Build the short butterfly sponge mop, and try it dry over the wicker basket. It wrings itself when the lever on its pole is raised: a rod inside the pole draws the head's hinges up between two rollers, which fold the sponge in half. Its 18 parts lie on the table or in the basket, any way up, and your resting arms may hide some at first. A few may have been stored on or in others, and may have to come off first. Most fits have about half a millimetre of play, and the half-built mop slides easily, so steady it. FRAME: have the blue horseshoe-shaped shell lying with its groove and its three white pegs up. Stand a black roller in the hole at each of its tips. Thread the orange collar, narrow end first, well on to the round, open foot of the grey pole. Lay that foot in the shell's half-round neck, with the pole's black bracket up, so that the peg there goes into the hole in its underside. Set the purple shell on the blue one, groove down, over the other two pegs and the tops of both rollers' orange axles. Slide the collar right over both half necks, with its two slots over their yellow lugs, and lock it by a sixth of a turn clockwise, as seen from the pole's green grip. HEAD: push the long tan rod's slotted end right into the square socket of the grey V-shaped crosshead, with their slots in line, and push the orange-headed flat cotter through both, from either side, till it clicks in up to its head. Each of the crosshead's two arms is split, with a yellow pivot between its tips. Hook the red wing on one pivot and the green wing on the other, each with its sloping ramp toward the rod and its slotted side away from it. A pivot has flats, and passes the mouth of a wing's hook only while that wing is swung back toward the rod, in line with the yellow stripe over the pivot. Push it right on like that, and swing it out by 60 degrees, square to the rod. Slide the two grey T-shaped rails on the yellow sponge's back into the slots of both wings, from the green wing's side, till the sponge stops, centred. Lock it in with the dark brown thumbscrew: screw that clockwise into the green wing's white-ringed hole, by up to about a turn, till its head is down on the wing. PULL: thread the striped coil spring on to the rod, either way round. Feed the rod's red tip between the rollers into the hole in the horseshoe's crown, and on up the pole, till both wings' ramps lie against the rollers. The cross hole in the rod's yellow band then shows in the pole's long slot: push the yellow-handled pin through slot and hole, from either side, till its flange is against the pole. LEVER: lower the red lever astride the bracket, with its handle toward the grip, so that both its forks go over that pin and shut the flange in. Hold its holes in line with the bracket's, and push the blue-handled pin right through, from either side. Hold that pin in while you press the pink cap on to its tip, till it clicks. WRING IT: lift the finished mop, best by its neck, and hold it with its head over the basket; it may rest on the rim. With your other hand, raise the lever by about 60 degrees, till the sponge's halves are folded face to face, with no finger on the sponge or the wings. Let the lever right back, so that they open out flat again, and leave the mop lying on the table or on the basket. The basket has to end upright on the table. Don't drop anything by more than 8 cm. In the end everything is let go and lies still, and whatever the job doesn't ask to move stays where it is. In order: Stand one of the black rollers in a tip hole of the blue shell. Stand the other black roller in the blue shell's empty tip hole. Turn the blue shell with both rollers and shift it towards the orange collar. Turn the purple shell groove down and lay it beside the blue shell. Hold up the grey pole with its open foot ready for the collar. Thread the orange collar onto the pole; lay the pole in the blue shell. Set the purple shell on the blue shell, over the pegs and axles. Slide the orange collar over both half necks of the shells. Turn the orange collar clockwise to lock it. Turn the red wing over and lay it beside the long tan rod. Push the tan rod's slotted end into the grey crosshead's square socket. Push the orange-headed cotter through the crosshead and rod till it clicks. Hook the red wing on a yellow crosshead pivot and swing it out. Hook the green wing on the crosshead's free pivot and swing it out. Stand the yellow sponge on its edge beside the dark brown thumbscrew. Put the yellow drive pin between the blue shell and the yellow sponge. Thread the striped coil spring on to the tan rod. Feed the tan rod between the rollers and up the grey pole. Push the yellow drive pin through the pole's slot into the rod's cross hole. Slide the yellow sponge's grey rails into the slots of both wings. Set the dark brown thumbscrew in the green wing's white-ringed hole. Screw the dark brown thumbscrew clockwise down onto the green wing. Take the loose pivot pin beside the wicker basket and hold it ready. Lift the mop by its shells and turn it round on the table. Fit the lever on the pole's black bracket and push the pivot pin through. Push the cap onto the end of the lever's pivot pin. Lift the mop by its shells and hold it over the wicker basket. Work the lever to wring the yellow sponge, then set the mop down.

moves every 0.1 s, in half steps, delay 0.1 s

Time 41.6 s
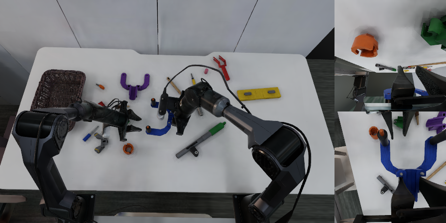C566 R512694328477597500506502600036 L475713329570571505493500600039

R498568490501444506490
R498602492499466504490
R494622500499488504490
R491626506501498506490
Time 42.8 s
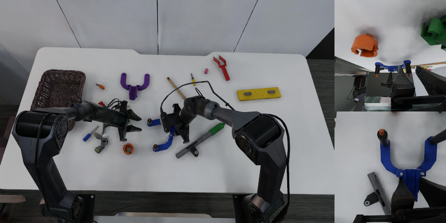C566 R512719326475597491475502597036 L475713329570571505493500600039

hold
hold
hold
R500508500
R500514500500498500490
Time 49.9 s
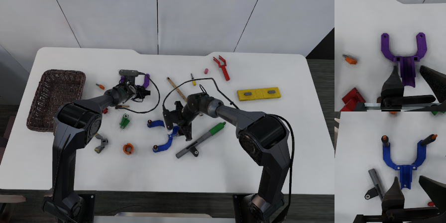C566 R514716327475596491474502596056 L467723373502586550600499497062

L494514510
L494508508
L495502503
L495500503
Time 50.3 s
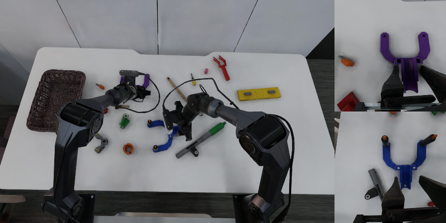C566 R514716327475596491474502596056 L467725374502586550600499498062

L494498501
L494498501
L494500501
hold
hold
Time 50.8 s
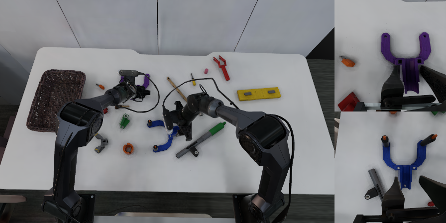C566 R514716327475596491474502596056 L466725374502586550600499498062

hold
L502500500500500500460
L500500500500500500460
L500500500500500500460
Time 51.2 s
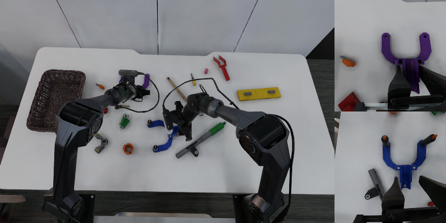C566 R514716327475596491474502596056 L466725374502586550600499498041

L502500500500500500466
L500500500500500500466
L500500500500500500466
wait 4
L501474498
L501450498
L514422482503488481490
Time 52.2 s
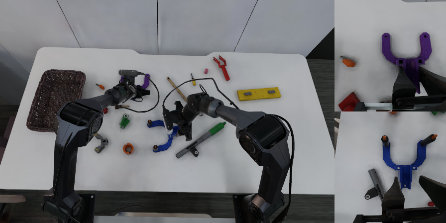C566 R514716327475596491474502596056 L466724374502586550600499498036

L526400466508476461490
L541392450512464441490
L550394444513460431490
L557396440506448420490
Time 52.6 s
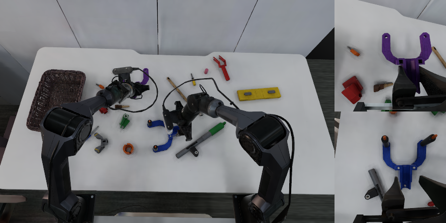C566 R514716327475596491474502596056 L469709369512583554597479511036

L559394439500440413490
L559392439512464427490
L557390440529492443490
L555388440527486435490
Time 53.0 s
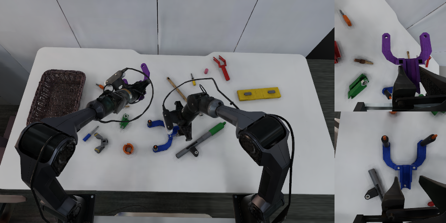C566 R514716327475596491474502596056 L477693359529572563574441533036

L557386440513470416490
L556384438505468408490
L552384439505472408490
L550384438504480412490
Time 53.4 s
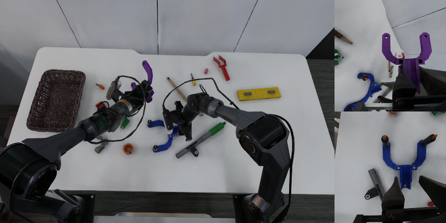C566 R514716327475596491474502596056 L486676349545551574538415535036

L548384438504484412490
L546384437502488413490
L544384437502490413490
L527418460501492440490
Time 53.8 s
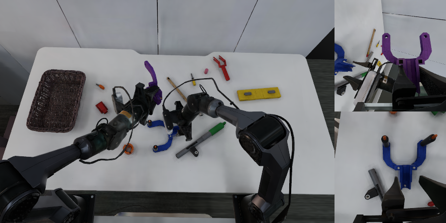C566 R514716327475596491474502596056 L495659338557526578492407536036

L508452482502494468490
L497478495501496489490
L495488497
L495488497
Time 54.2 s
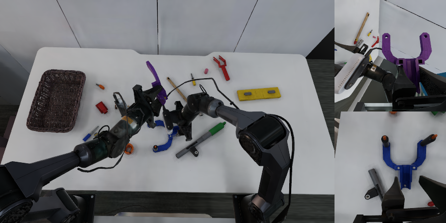C566 R514716327475596491474502596056 L497652335558515580474411536036

L495490497
L498492499
L500494498
L500496500
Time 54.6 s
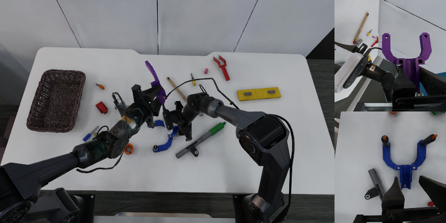C566 R514716327475596491474502596056 L497651335558515580473411536036

hold
hold
hold
hold
R514484505494526510489
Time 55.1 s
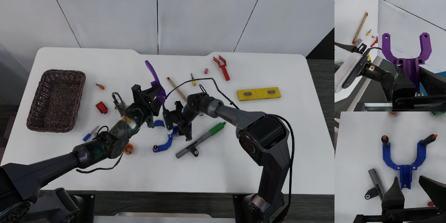C566 R514716327475596491474502596056 L497651335558514580473411535036

R528468511488552518489
R539462515481574523494
R539466517480582526500
R539470517478584526500
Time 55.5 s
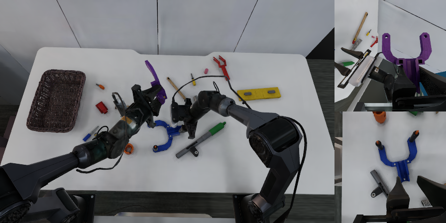C566 R520711329465594493500507600046 L497651335558514580473411535036

R540472519478586528500
R540472521478586528500
R540472521480586528500
R541470523480586528500
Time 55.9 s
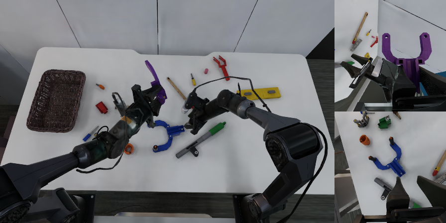C566 R527705330451587502542522588046 L497651335558514580473411535036

R543470524478588528500
R545470523479588530500
R548470525479586532500
R548470525480584534500
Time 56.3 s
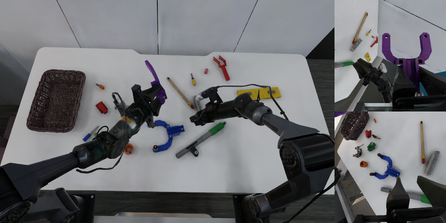C566 R534700333442579518573540556046 L497651335558514580473411535036

R550470524480584534500
R548466525480584536500
R546460525481584538500
R509434527480564542500
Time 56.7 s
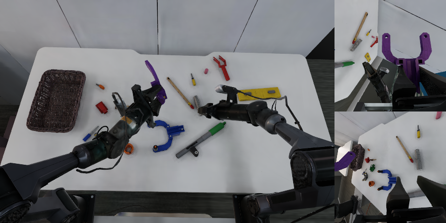C566 R541694336441571538580559514046 L497651335558514580473411535036

R475412525481544548500
R444394525481524548500
R425384521484512550500
R415382516481502546500
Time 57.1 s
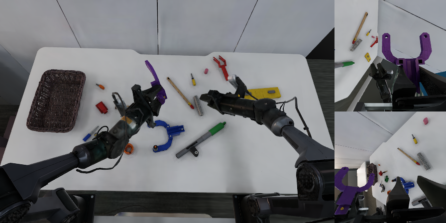C566 R538679341436560548563577489046 L497651335558514580473411535036

R414384512480496542500
R414384512477492539500
R417390513475492538500
R417396515472490534500
